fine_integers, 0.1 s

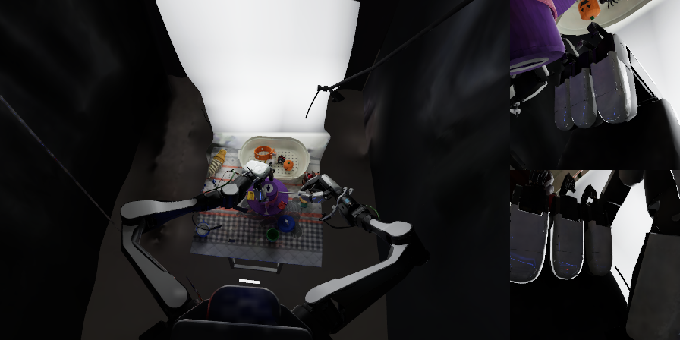R 453 -185 93, 5 100 -1, -97 5 25, 13, tips 36 90 69, 38 51 74, 22 74 7, 37 72 -7, 50 71 -23. L 448 -43 125, -14 -63 -76, 98 -21 0, 70, tips 21 -119 81, 21 -23 83, 19 -76 9, 34 -74 0, 49 -77 -18. Camera -94 -8 1162, 52 1 -86, 4 -100 1
45321,-18477,9302,-10445,14169,13574,1266,3615,8981,6865,3796,5081,7376,2187,7422,667,3745,7222,-657,4961,7147,-2257,44783,-4276,12473,20270,16365,-7407,7011,2117,-11921,8066,2093,-2288,8311,1899,-7583,900,3439,-7424,13,4878,-7724,-1837

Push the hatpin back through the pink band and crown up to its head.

45291,-17916,9288,-10365,14148,13581,0,3611,9071,6889,3797,5043,7390,2188,7422,668,3745,7222,-657,4961,7147,-2258,44782,-4280,12474,20293,16345,-7392,2525,2118,-11921,8065,2094,-2291,8311,1897,-7582,897,3439,-7424,13,4877,-7724,-1838
